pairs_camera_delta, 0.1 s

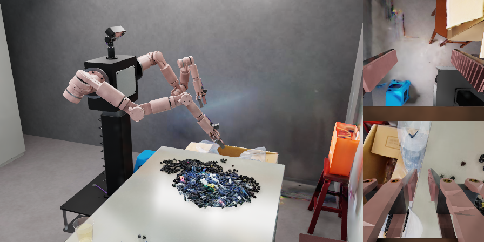R 221 129 1836, 62 76 19, -14 35 -93, 18. L 156 -104 2372, 28 94 22, -32 31 -90, 81. Camera 821, 0 -94 -34

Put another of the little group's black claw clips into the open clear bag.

R: position x=+26 y=+37 z=-55 rotation rx=-0.5 ry=+4.2 rz=-2.8 grip=+1
